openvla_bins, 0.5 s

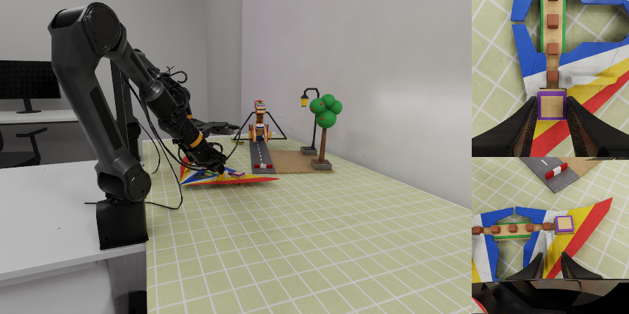R -56 34 790, 42 57 71, 78 17 -60, 24. L -147 -1 939, 22 97 13, -58 24 -78, 31. Camera 319, 1 -96 -28

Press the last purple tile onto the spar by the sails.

128 128 128 128 128 128 61 128 130 129 128 128 129 0
